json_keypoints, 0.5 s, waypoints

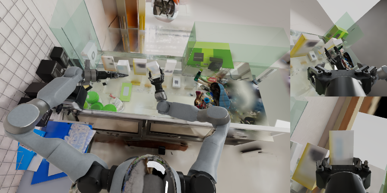R 711 -2 156, 94 27 22, 17 -91 38, 72. L 570 176 254, 33 -89 -30, -53 -44 73, 101. Camera 43 18 1038, 44 3 -90, 9 -100 1
{"right": {"points": [597.8, -34.4, 130.3, 702.6, 39.6, 138.9, 718.5, -44.0, 173.5]}, "left": {"points": [531.0, 283.2, 290.4, 538.2, 149.2, 297.9, 602.3, 202.6, 210.0]}}

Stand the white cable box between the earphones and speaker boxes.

{"right": {"points": [635.8, -15.2, 126.5, 753.6, 18.8, 133.8, 756.8, -32.7, 137.8]}, "left": {"points": [528.8, 300.5, 295.8, 539.4, 166.4, 296.5, 604.7, 226.2, 213.2]}}
